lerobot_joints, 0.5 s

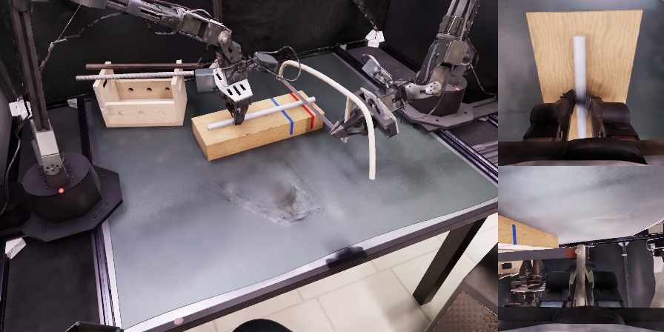R joints 34 2 62 52 -51 -15, -90 -98 99, 10 93 -35, -98 14 10, 1. L joints 13 13 18 -1 51 10, 89 66 63, 0 -14 -99, 100 2 0, 13. Camera -619 305 596, 68 -26 -68, -36 -93 -1
{"right_j1.pos": 34.4, "right_j2.pos": 2.2, "right_j3.pos": 61.8, "right_j4.pos": 51.8, "right_j5.pos": -50.9, "right_j6.pos": -15.3, "right_grip.pos": 2, "left_j1.pos": 12.8, "left_j2.pos": 12.7, "left_j3.pos": 17.7, "left_j4.pos": -0.8, "left_j5.pos": 50.5, "left_j6.pos": 9.6, "left_grip.pos": 25}

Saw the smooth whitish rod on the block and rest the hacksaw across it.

{"right_j1.pos": 43.3, "right_j2.pos": 6.7, "right_j3.pos": 58.5, "right_j4.pos": 61.0, "right_j5.pos": -53.4, "right_j6.pos": -20.0, "right_grip.pos": 0, "left_j1.pos": 13.3, "left_j2.pos": 13.0, "left_j3.pos": 17.4, "left_j4.pos": -1.1, "left_j5.pos": 49.9, "left_j6.pos": 9.7, "left_grip.pos": 0}
